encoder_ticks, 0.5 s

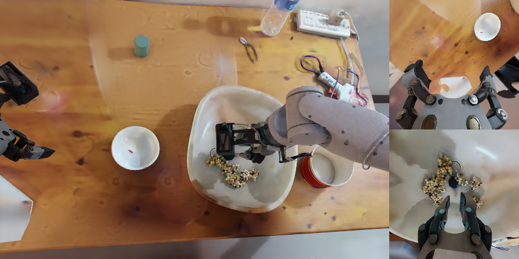R joints -18 -58 -5 -84 -33 -27 56, 399 -85 48, 1 22 -98, 100 -5 0, 23. L joints 95 -34 -102 -102 30 -41 -56, 392 391 187, 42 -39 -82, -69 -73 0, 121. Camera 142 205 874, 34 -19 -92, -4 -98 18
1846,1386,1993,1094,1671,1743,2688,23,3130,1663,891,892,2394,1580,1407,121

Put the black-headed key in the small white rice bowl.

1845,1383,1989,1103,1668,1739,2687,23,3130,1663,891,892,2394,1580,1407,121
